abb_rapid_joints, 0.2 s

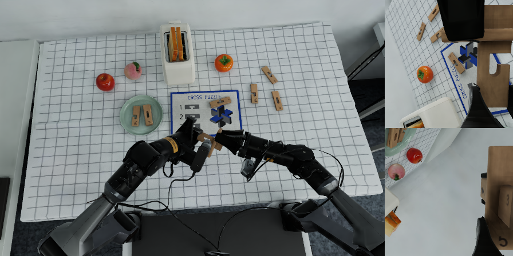R joints 25 65 -38 -73 -43 -67, 231 -28 301, 39 91 -11, -55 33 76, 28. L joints -44 71 -70 -7 50 84, 241 42 289, 42 -53 -74, -65 39 -65, 28. Camera 42 58 974, 31 -1 -95, -6 -100 -1
T_ROB_R: MoveAbsJ [25.2,65.0,-37.9,-72.7,-42.9,-67.3], vmax, fine, tool0;
T_ROB_R: g_MoveTo 28.1;
T_ROB_L: MoveAbsJ [-43.6,70.9,-70.4,-6.5,50.2,84.1], vmax, fine, tool0;
T_ROB_L: g_MoveTo 28.1;

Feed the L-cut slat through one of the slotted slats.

T_ROB_R: MoveAbsJ [24.8,64.8,-37.9,-72.4,-43.2,-67.3], vmax, fine, tool0;
T_ROB_R: g_MoveTo 0.0;
T_ROB_L: MoveAbsJ [-44.0,71.6,-71.5,-6.5,50.4,83.3], vmax, fine, tool0;
T_ROB_L: g_MoveTo 0.0;
